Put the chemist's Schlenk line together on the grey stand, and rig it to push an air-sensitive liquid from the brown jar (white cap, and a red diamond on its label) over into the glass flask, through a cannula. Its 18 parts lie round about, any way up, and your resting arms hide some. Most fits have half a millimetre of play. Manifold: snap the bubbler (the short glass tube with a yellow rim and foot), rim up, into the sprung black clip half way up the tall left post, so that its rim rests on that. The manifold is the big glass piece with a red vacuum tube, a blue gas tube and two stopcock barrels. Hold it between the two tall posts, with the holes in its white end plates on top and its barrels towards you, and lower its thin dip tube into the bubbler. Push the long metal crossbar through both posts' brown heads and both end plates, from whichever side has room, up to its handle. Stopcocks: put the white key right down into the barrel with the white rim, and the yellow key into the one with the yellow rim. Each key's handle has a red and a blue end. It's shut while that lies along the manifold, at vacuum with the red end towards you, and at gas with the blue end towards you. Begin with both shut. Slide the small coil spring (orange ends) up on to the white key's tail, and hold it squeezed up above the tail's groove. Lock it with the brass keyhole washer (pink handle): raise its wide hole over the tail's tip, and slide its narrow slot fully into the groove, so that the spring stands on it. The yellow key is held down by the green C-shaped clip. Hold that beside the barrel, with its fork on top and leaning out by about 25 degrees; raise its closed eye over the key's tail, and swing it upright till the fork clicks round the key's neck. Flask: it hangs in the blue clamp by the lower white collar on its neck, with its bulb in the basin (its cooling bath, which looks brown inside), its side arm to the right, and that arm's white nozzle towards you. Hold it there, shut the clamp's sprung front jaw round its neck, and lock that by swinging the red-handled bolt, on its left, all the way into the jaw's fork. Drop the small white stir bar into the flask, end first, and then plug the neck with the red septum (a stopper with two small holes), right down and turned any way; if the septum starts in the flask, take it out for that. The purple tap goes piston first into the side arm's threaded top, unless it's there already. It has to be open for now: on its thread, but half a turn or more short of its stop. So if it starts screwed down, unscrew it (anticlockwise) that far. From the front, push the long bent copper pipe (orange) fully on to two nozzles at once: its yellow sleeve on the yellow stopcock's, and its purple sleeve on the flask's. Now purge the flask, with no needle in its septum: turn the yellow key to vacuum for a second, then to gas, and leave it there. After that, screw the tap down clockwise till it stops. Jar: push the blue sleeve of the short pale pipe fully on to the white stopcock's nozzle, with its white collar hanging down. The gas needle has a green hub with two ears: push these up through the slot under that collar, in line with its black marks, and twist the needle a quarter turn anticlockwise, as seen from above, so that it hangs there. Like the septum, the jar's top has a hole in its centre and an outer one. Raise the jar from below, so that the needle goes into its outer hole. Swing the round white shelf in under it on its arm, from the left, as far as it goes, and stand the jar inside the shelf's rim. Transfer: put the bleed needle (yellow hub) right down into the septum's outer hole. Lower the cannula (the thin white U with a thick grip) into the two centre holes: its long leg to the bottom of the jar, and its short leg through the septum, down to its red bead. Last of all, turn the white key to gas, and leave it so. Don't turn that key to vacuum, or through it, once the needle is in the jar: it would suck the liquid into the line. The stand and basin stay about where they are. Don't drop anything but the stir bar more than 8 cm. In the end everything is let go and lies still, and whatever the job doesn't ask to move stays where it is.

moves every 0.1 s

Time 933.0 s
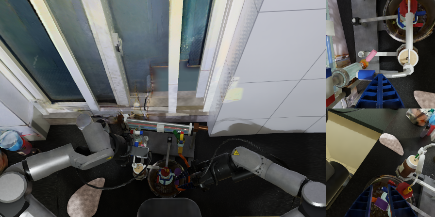C563 R509776305417552480463475589025e608706276 L465767337529593520487525404000e392687286

hold
hold
hold
L500502500
L500503501
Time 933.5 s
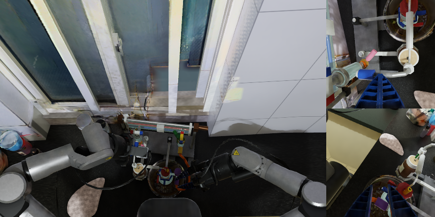C563 R509776305417552480463475589025e608706276 L465767337530593520488525404000e392687286

L500504501
L501503502
L501502502
L501502503
